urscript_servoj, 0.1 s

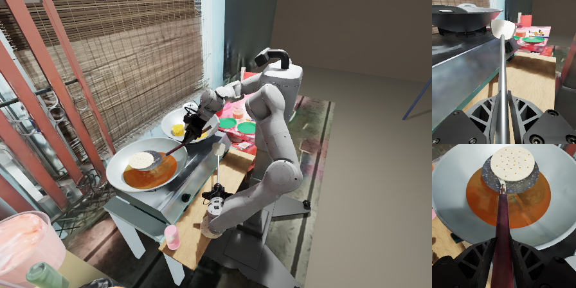R joints 150 95 -168 -96 114 44 -75, 353 264 484, 41 45 -79, 73 -69 -2, 20. L joints 138 -47 -108 -78 -36 -40 -78, 148 301 303, 38 -86 -34, -92 -40 0, 12. Camera -119 907 1103, 33 -71 -62, -91 -42 0
servoj([2.6258, 1.6544, -2.9381, -1.6784, 1.9896, 0.7712, -1.3050]) # right
rq_move(194) # right
servoj([2.4123, -0.8282, -1.8865, -1.3669, -0.6231, -0.6923, -1.3691]) # left
rq_move(217) # left

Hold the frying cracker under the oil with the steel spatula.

rq_move(255) # right
servoj([2.2868, -0.7352, -1.6839, -1.3300, -0.5726, -0.6697, -1.3663]) # left
rq_move(255) # left
